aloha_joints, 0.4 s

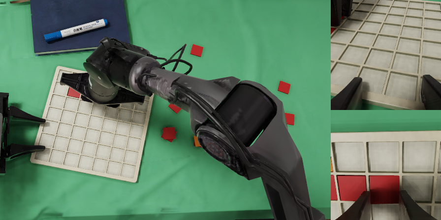R joints 48 129 -87 -3 47 63, 304 21 22, 7 8 -99, -22 -97 -10, 24. L joints 13 138 -36 98 -69 8, 227 147 16, 3 -94 -35, -100 -4 1, 50. Camera 2 -6 865, 31 -12 -94, -4 -99 11
[0.221, 2.404, -0.632, 1.704, -1.206, 0.136, 0.50, 0.832, 2.248, -1.521, -0.055, 0.820, 1.091, 0.24]

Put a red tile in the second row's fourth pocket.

[0.227, 2.421, -0.644, 1.685, -1.092, 0.143, 0.50, 0.821, 2.248, -1.519, -0.057, 0.821, 1.083, 0.39]
